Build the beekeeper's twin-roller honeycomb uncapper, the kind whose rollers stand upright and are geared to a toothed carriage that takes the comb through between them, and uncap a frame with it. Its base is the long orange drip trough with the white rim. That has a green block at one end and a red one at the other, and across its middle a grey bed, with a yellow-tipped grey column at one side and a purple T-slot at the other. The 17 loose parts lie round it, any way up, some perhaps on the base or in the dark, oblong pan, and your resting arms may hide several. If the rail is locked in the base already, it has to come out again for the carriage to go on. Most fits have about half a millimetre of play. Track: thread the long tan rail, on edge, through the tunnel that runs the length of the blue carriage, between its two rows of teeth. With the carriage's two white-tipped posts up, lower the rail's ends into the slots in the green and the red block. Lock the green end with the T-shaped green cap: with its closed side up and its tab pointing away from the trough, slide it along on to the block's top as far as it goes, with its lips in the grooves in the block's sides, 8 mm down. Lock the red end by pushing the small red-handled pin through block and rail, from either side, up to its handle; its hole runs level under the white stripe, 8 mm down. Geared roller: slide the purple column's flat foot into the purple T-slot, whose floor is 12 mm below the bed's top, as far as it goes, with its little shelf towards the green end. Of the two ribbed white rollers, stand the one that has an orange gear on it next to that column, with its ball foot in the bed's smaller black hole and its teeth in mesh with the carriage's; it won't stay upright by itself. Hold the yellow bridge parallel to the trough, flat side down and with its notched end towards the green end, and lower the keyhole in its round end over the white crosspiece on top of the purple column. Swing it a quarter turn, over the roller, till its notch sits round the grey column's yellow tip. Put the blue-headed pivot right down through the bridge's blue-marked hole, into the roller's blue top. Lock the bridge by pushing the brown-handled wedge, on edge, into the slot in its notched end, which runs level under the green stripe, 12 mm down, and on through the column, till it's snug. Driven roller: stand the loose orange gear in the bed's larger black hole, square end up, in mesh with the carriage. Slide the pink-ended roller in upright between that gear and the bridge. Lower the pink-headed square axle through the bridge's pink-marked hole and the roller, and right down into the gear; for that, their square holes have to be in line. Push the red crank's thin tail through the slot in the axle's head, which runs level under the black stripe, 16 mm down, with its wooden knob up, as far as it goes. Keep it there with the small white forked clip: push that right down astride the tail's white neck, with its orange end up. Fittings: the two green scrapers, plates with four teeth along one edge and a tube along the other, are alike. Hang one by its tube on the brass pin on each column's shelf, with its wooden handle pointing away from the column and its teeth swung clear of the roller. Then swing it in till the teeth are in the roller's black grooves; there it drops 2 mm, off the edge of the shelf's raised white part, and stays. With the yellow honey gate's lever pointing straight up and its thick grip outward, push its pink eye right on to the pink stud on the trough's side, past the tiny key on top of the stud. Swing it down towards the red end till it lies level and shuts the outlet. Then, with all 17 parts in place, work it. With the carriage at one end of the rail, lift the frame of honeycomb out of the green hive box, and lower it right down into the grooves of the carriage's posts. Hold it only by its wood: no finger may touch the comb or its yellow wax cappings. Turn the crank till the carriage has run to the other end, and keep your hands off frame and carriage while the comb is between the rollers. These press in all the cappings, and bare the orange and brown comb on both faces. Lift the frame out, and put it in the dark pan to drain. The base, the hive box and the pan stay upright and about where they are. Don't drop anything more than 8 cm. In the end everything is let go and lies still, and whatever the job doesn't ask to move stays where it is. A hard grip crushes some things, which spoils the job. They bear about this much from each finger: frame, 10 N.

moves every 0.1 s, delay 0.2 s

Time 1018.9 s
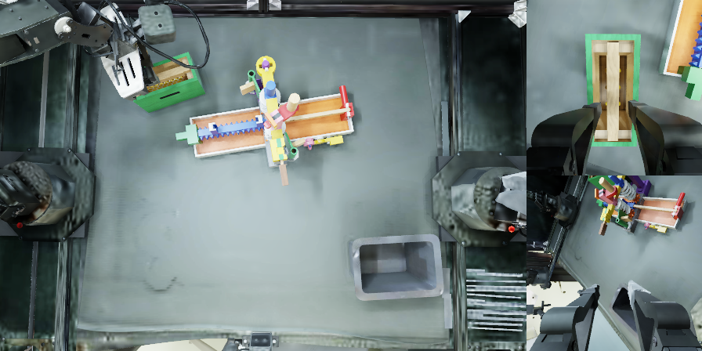C586 R568589254430572503566562543032 L444646310523597510467498595026

R497504498
R497504498
R497504498
R497504498
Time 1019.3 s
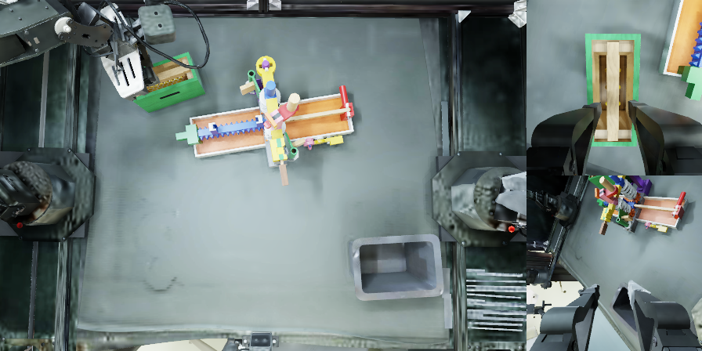C586 R568589254430572502566562542032 L444647310522597510467498595026

R497504498
R497504498
R497504498 L501502500500500500494
R497504498 L501505500500500500494
R497504498 L502506501
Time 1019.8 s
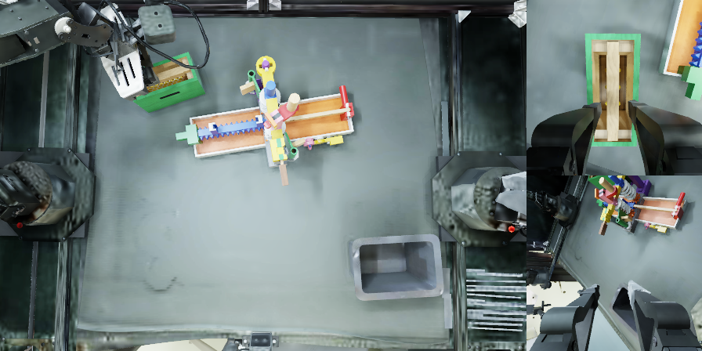C586 R568589254430572502566562543032 L444647310522597510467498595024

R497504498 L501505500
R497504498 L501502500
R497504498
R497504498
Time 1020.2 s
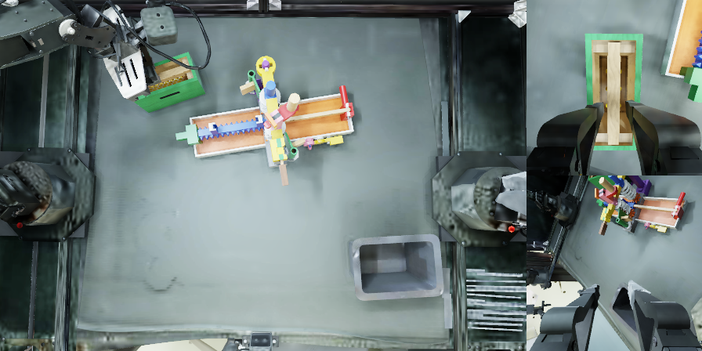C586 R568589254430572502566562543032 L444648310522597510467498594021

R497504498
R498503499
R499503499
hold
hold
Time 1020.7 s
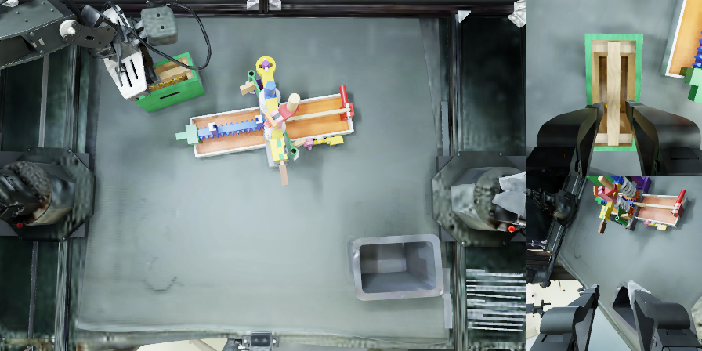C586 R568590254431573501566562542032 L444648310523597510467498594021

L501502500
L502504500
L502506500
L502506499
L502505499
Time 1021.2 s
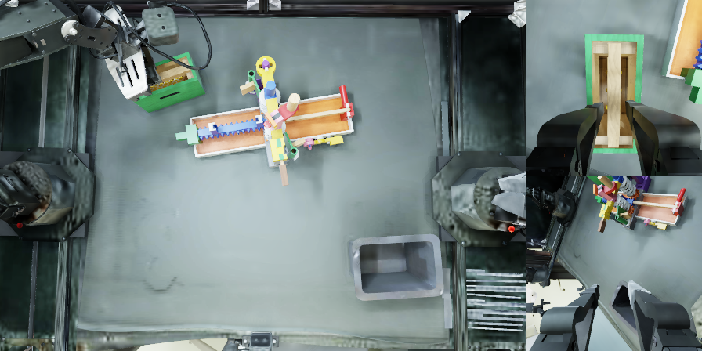C586 R567590254432573501567562542032 L445649311523597510467498594021

L502505499
L502505499
L503505499
L503505499
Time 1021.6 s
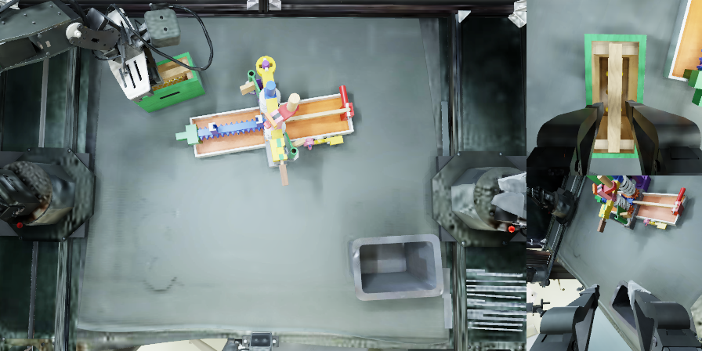C586 R567590254432573501567562542032 L445651311523597510466498594021

L503505499
L503504499
L503505498
L502503498
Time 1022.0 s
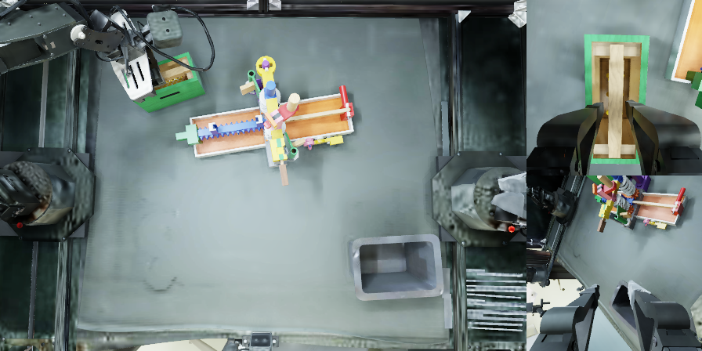C586 R567590254432573501567561542032 L445653311523597510466498594021

L502502498
L502501497
L502500497
L502500498
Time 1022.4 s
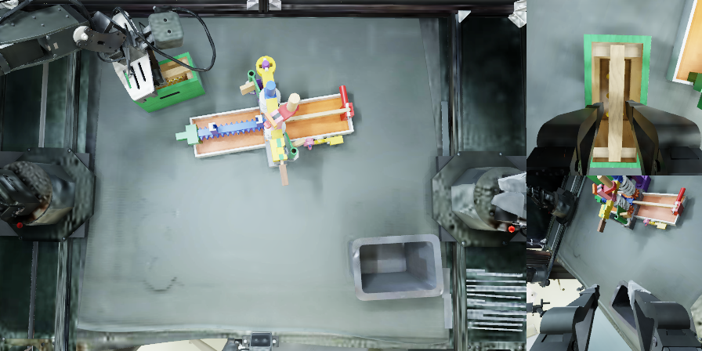C586 R567590254432573501567561542032 L445654311523597510466498594021

L502500498
L502500498
L502500498
L502500498
L502500498
L501500498
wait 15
L501499501501500500495
L500499500500500500495
L501499501500500499495
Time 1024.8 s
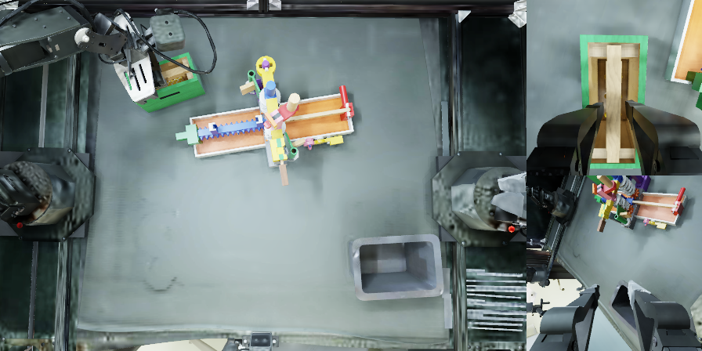C586 R567590254432573501567561542032 L446654311522597510467498594019

hold
L499499502
L499499502
L499499502
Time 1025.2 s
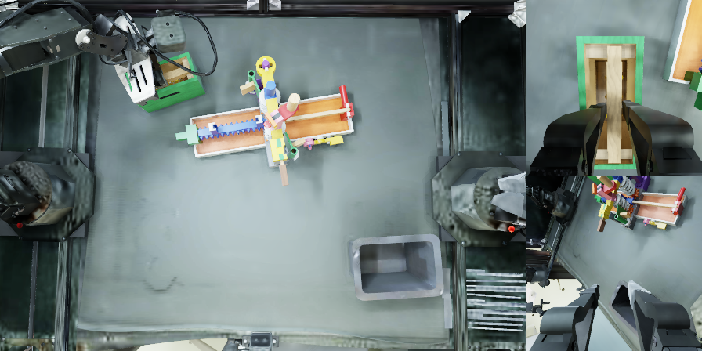C586 R567590254432573501567561542032 L446654310523597510468498595015

L499499502
L499499502
L499499502
L499499502
L499499502
L499500502
L500499502
L499500502
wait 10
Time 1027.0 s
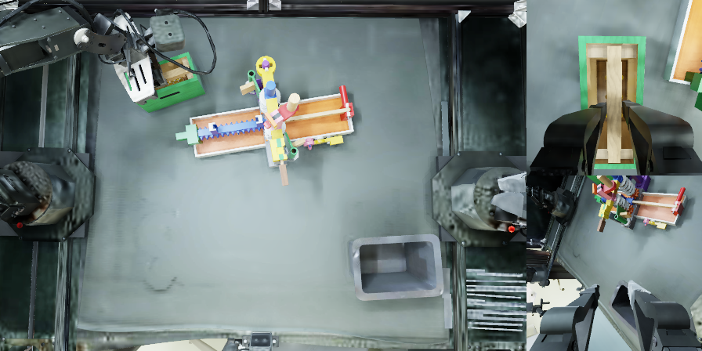C586 R567590254432573501567561542032 L446654311523597510467498594015

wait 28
L500500500500500500495
L500500500500500500495
L500500500500500500495
L500500500500500500508
hold
hold
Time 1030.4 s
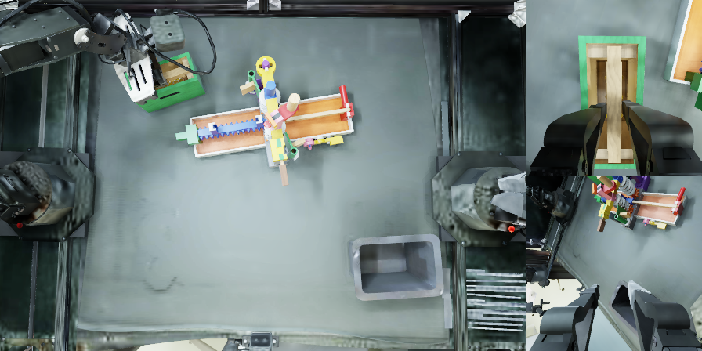C586 R567590254432573501567561542032 L446654311523597510467498594014

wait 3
L500484500
L500468500
L501448501
L502436502
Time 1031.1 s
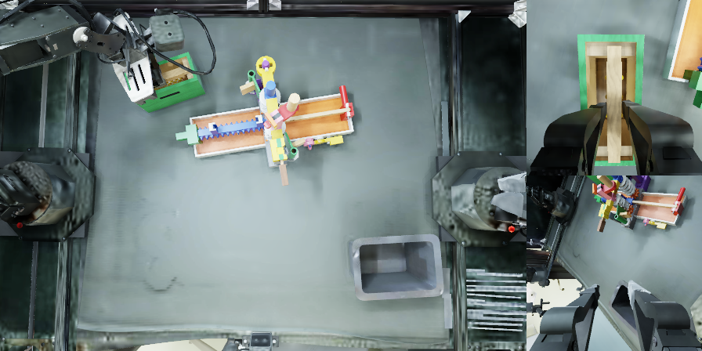C586 R567590254432573501567561542032 L445650310522597509468499595014

L511436498502501499500
L520440494502502499500
L531458487501504500500
L537474482501506500500
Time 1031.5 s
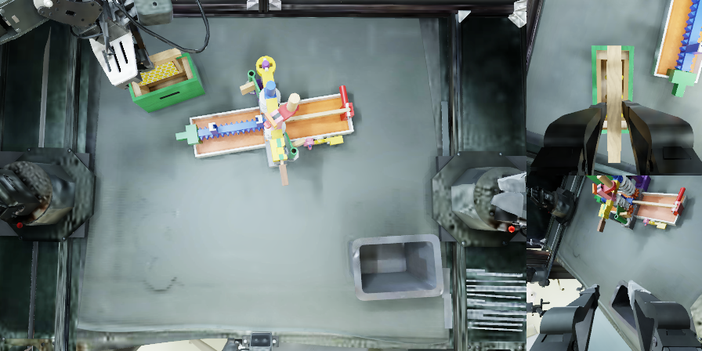C586 R567590254432573501567561542032 L448630310522597510468498595014

L540484481501506500500
L528491487501504500500
L528494485500504499500
L531496483500503499500
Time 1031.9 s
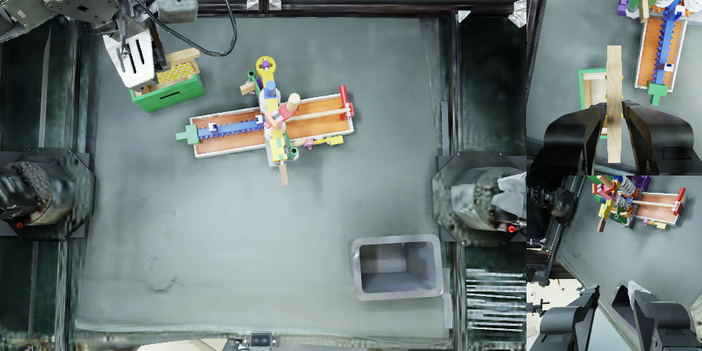C586 R567590254432573501567561542032 L459623305522597509474497596014

L538496478501504499500
L528497482501504500500
L527499480501504500500
L528501479501504499500
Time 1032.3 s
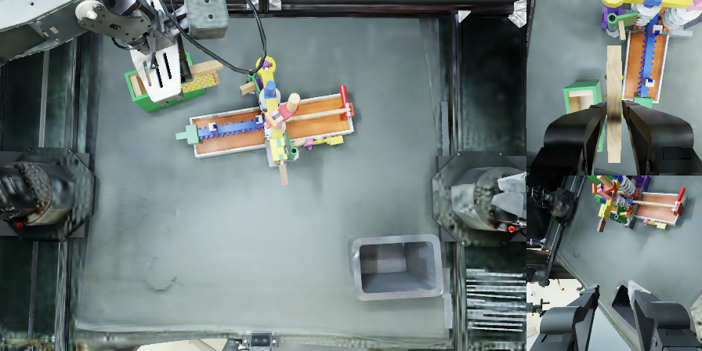C586 R567590254432573501567561542032 L469623299523597508477497597014

L533502474500505499500
L526500479500504499500
L521504483
L518506486501502499500
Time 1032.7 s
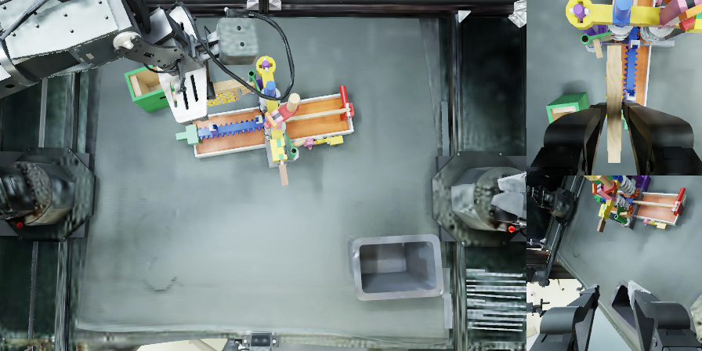C586 R567590254432573501567561542032 L477624292523597507482497598014

L517507486501502498500
L515506486501503498500
L511504490
L507506493
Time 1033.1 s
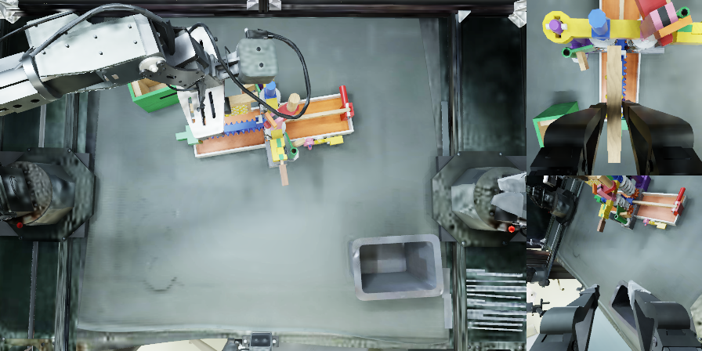C586 R567590254432573501567561542032 L482627288524597507483497599014

L504507496
L503508496
L502508496
L501508495
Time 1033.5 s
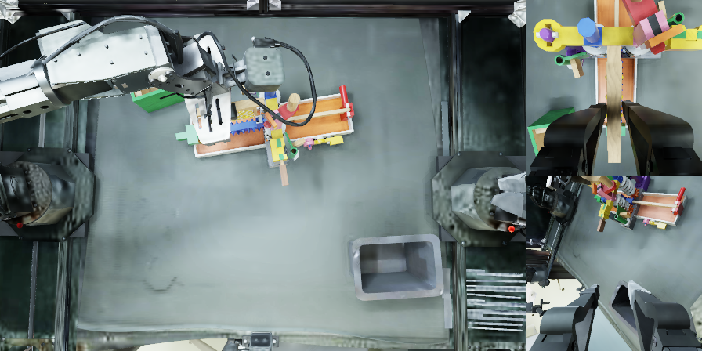C586 R567590254432573501567561542032 L483629288524597507484497599014

L501508495
L502508495
L502506496
L501504496
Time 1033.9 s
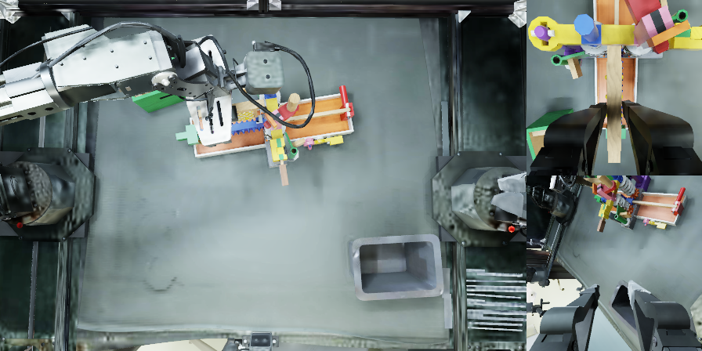C586 R567590254432573501567561542032 L483631288524597507484497599014

L501502496
L501501496
L501501496
L501501496
L501501496
L501501496
L501501496
L501500498
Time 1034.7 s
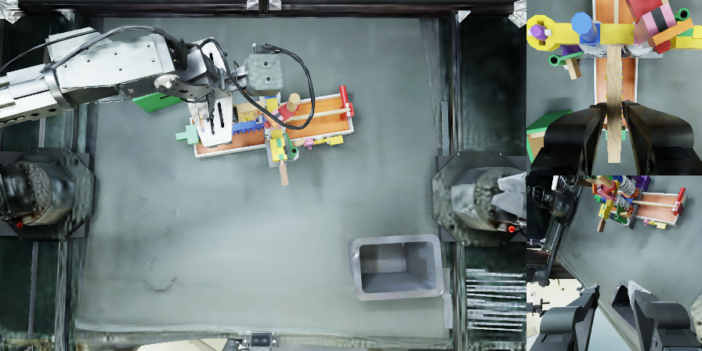C586 R567590254432573501567561542032 L484632287524597507484497599014

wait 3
L500502500
L501503500
L501505500500501500500
L501505500
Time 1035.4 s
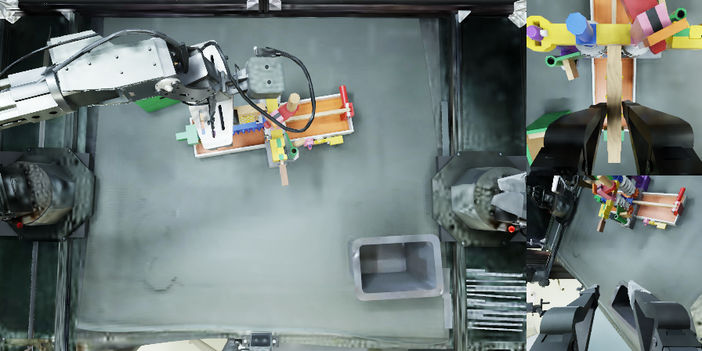C586 R567590254432573501567561542032 L484632287524597507484497599014

L500504500
L500502500
hold
hold
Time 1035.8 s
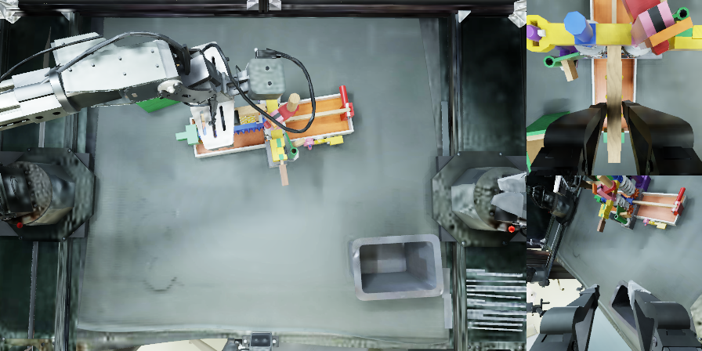C586 R567590254432573501567561542032 L484634287524597507484497599014

L500503500
L500504500
L499506500
L499506500
L499503501
L500502500
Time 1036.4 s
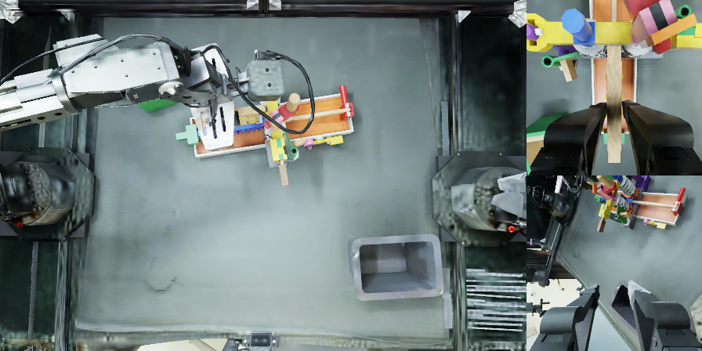C586 R567590254432573501567561542032 L484635287524597507484496599014

hold
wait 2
L500503501
L500506500
L500507500
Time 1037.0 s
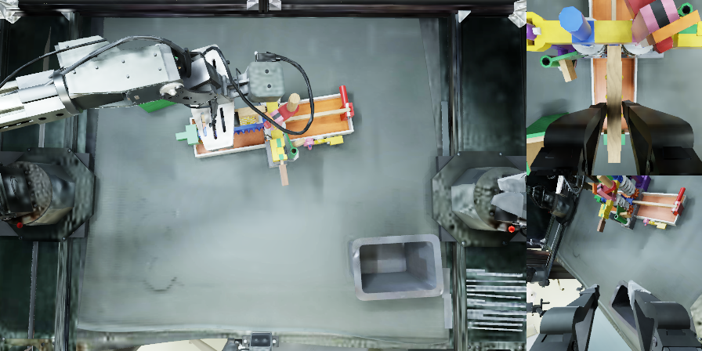C586 R567590254432573501567561542032 L484636287524597507485496599014

L500506501
L500507501
L500506500
L500506501
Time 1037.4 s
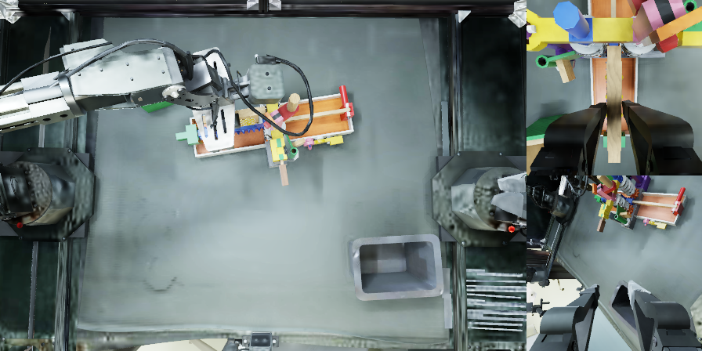C586 R567590254432573501567561542032 L484638287524597507485496599014

L499507500
L500507501
L499506501
L499505500
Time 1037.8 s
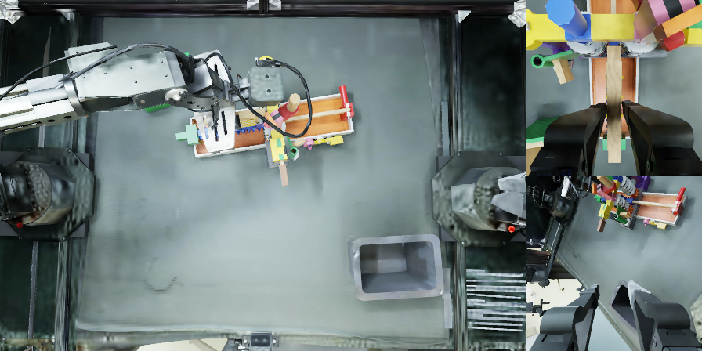C586 R567590254432573501567561542032 L484640287524597507485496599014

L500504501
L500504501
L500503501
hold
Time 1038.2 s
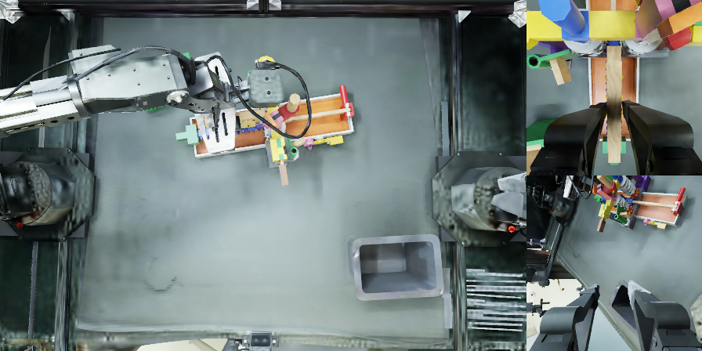C586 R567590254432573501567561542032 L484642287524597507485496599014

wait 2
L500501500
hold
L500501499500501500514
L500501500500500500512
L500500501500500500507
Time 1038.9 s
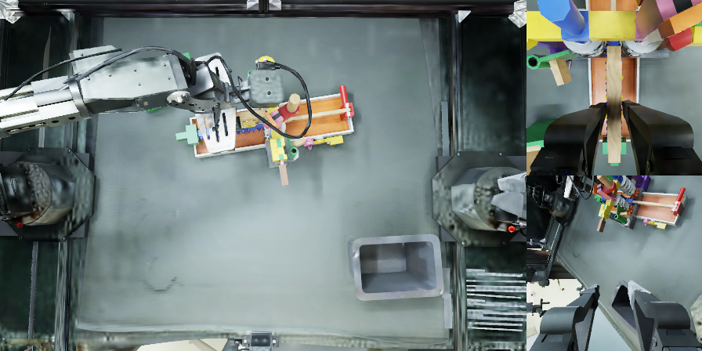C586 R567590254432573501567561542032 L484642287524597507485496599019

hold
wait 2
R491493505501499496500 L496484500
R483487511502499492500 L492470499
R485486510501500494500 L495469499
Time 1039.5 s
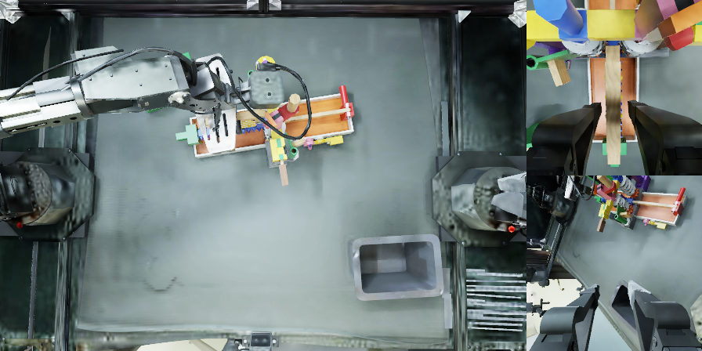C586 R567590254433575500567560544032 L483643286523597507486497599026

R481486511501499493500 L493463498501500496500
R476484515502498491500 L489460497501500496500
R471484519502499489500 L485453496501500495500
R481488513501500493500 L490465498501500496500
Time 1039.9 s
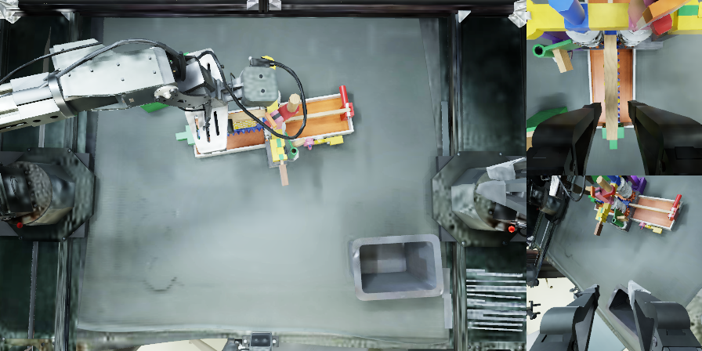C586 R559587258442582501573551546032 L480633285523597506486497599026

R480490513501499494500 L487467497501500495500
R476490516502498493500 L482466495500500493500
R471491520502499491500 L476462493500500492500
R480493514501500494500 L481474496500499495500
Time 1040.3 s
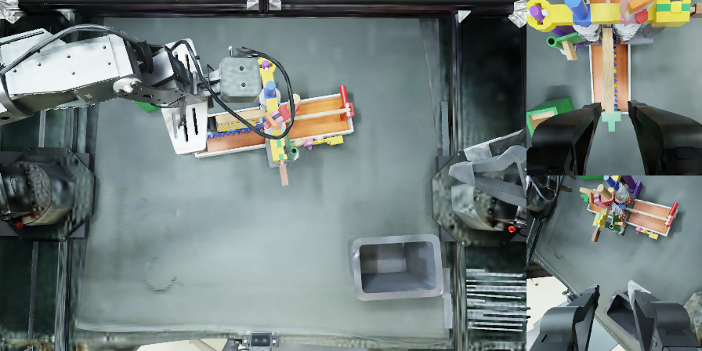C586 R550585264452588501578542547032 L475622283528596506487497599026

R480494514502499495500 L480477494500500495500
R476495517502499494500 L475476491499501495500
R472498519502499492500 L470471489499501494500
R482496513502499495500 L479481494500500496500
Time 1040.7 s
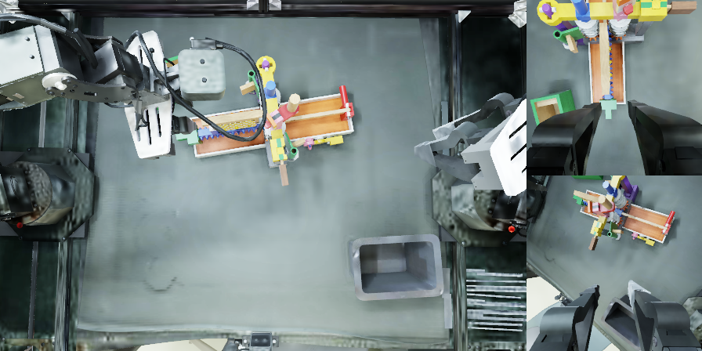C586 R540586269462593501581533549032 L468613280534594506488498599026

R482498513502499496500 L478483492500500495500
R478500515502499495500 L474482489500501494500
R474504519501498493500 L468478487500501493500
R484500513501499496500 L477485492500500496500
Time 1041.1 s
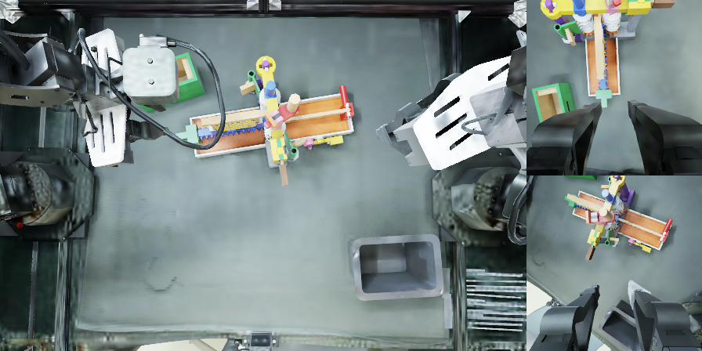C586 R530589274472596501583524550032 L459606276540591505489499599026

R484501513502499497500 L477488491500500496500
R481504514502499495500 L472489488499501495500
R477509516502499494500 L467486484500502493500
R485502511501499497500 L477491490500501496500
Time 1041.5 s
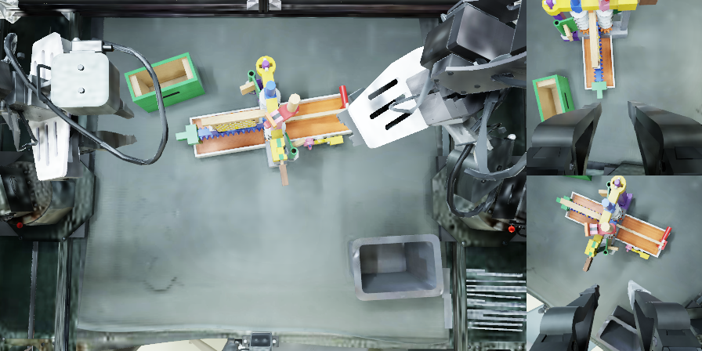C586 R522594280481598501584516552032 L450600272547588505491499600026

R486503510501498497500 L478494488500501496500
R484508513502499496500 L473496484500502495500
R481513516502499495500 L468494481500503493500
R488504511502499497500 L478497487499502496500
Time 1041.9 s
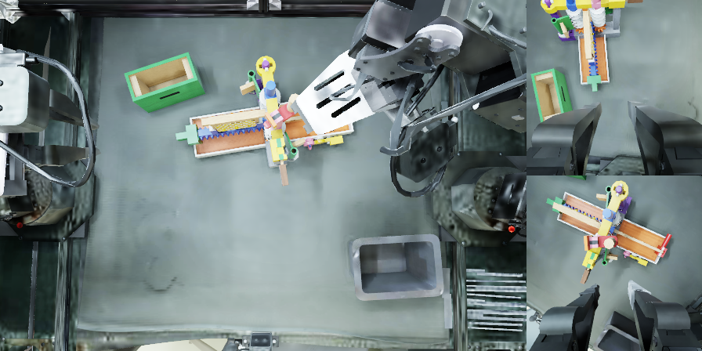C586 R515602284490599501584508553032 L440597267553584505493499600026

R491505509501499498500 L479500486500502496500
R490510509501499498500 L474502483500502495500
R490513510501499498500 L471502480501503494500
R493505508 L480502484500503496500
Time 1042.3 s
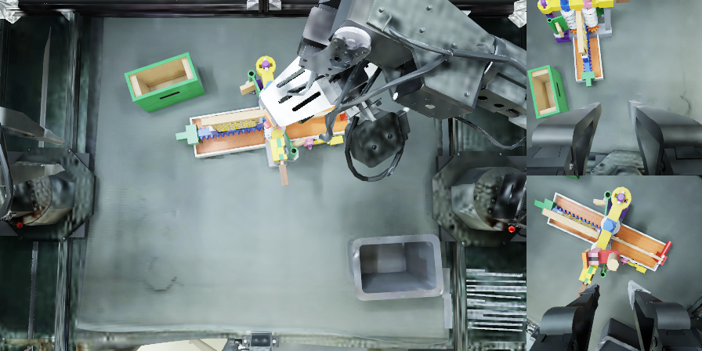C586 R509610287498600500584502554032 L430595261561579504496498600026

R497501505502500502500 L485505486500503497500
R500500503502500503500 L486506488500502498500
R502500502502500503500 L488506488501502498500
R503499501 L491506491501502499500
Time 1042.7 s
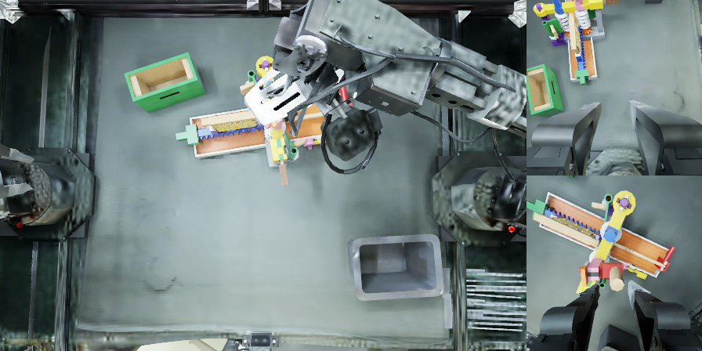C586 R506616289500600501584500555032 L422595256566575503499497600026

R504498500 L497504494501503499500
R504497500 L501504500
R504494500 L503503502
R504492500 L504503501
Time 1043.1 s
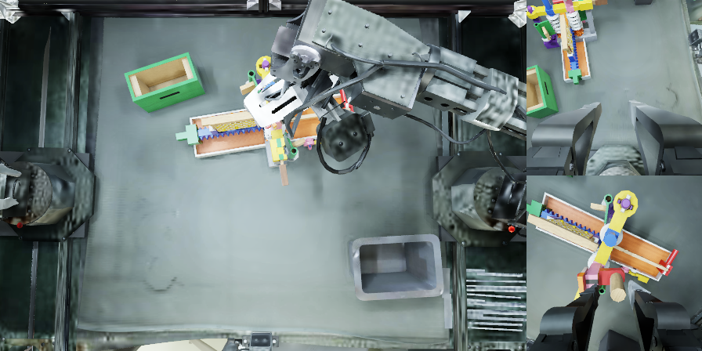C586 R506621289500600501584500554032 L419595253569573501502497600026

R504491500501500502500 L504503501
R503492500501500501500 L504503501
R503493500 L504503501
R502495501501500500500 L504503501
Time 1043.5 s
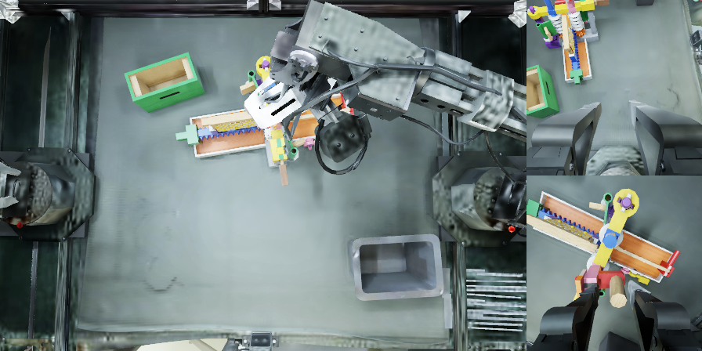C586 R506622289500600501584499554032 L419595253569573501502497600026

R503492500 L504503501
R503490500 L504503501
R502487499 L504503500
R502487500 L504503500
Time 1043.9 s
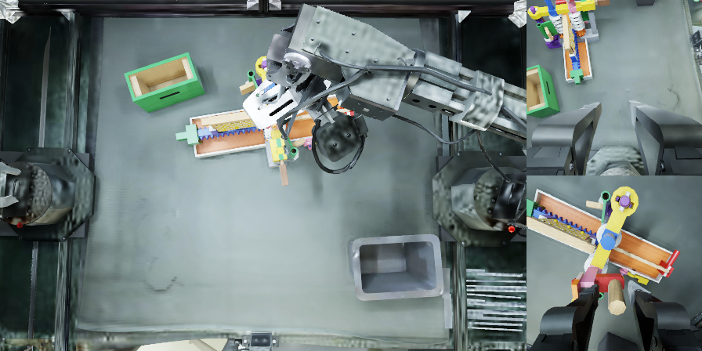C586 R506624290502600500584498554032 L419595253569573502501497600026

R502486499501500503500 L504503500
R502486500501500503500 L504503500
R502486499501500503500 L504503500
R502486499501500503500 L504503500
R502486499501500503500 L504503500
R502486499501500503500 L504503500
R502486499501500503500 L504503500
R502487500 L504503500
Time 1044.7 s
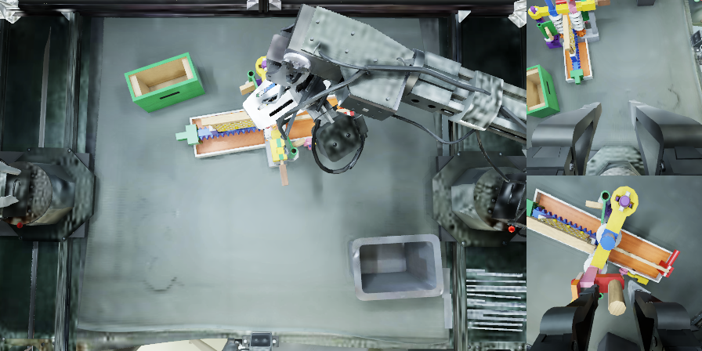C586 R506624290503600500584498554032 L419595253569573502501496600026

R501489500 L504503500
R501493500 L504503500
R501493500 L504503500
R500494500 L504503500
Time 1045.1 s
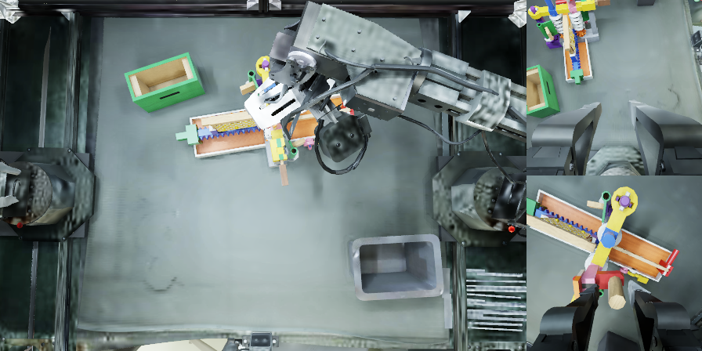C586 R507623289501600501584498554032 L419595253569573502501497600026

R500495500 L504503500
R500495500 L504503500
R500495500 L504503500
R500495500 L504503500
R500495500 L503503500
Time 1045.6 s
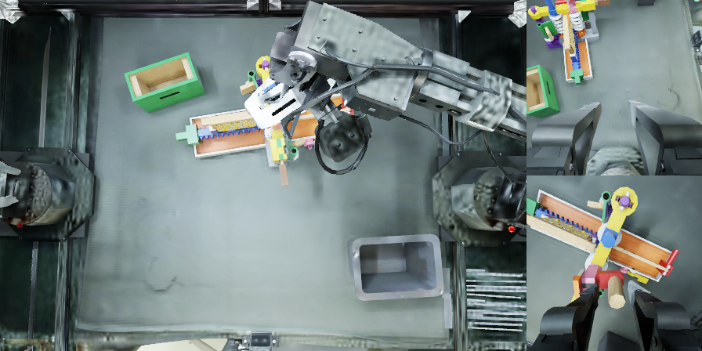C586 R507623289501600501584499554032 L419595253569572502501496600026

R500495500 L503503500
R500496500 L503503500
R500497501 L503503500
L503503500
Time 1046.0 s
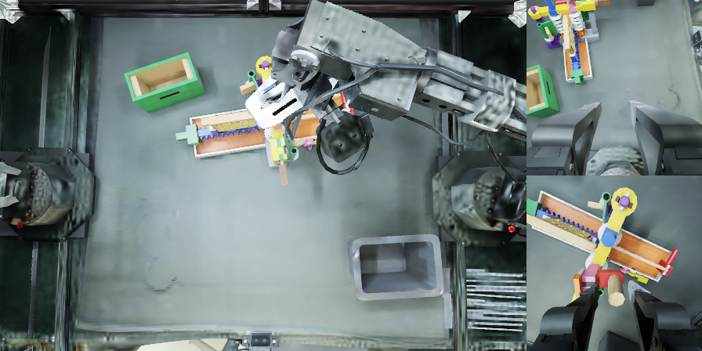C586 R507621289500600501584499554032 L419595253569572502501497600026

L503503500
R500499501500500500494 L503503500
R500499501500500500494 L503503500
R500500501500500500488 L503503500
R500500501500500500488 L503503500
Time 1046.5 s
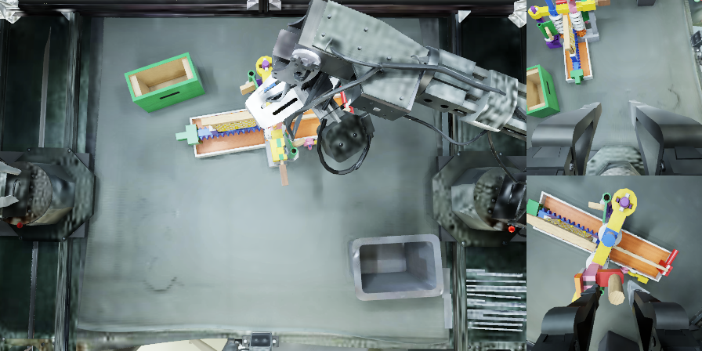C586 R507621289500600501584499554027 L419595253569572502501497600026

R500500501500500500488 L503503500
R500500501500500500493 L503503500
R500501500500500500495 L503503500
R500500501500500500495 L503503500
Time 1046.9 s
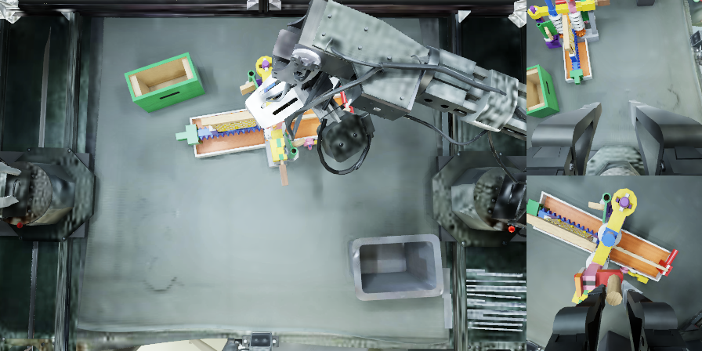C586 R507621289500600501584499554017 L419595253569572502501497600026

R500500501500500500495 L503503500
R500501500500500500505 L503503500
L503503500
L503503501
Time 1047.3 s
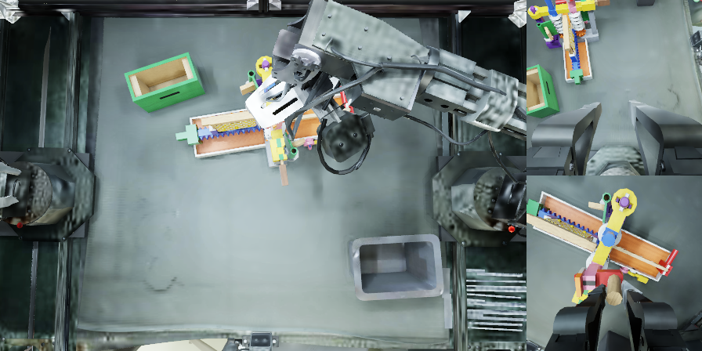C586 R507621289500600501584499554017 L419595253569572501501497600026

L503503501
L503503501
L502502501
L502502501
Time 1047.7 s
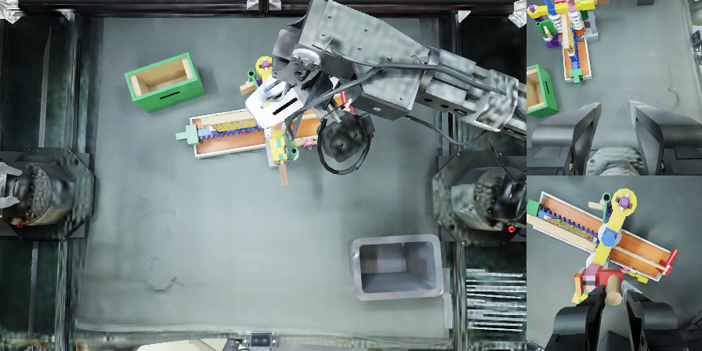C586 R507621289500600501584499554017 L420596253568573501501497600026

L503502501
L503502500
L502502500
L502502500
